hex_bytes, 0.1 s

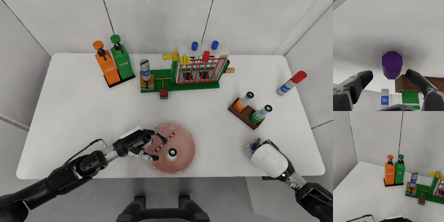R 382 687 135, 34 74 58, -87 1 50, 47, tips 4 115 185, 6 185 179, 0 118 110, -25 125 117, -49 124 113. L -5 602 123, 91 0 -42, 42 1 91, 47, tips 5 116 191, 5 182 186, 10 119 114, 34 124 118, 58 125 113. Camera 717, 3 92 40, 100 -3 0

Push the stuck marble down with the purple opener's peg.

80080081B80080080075080080080080080080080080080080080080080080080080080080080080080071F800800800800800800800800800800800800800800800
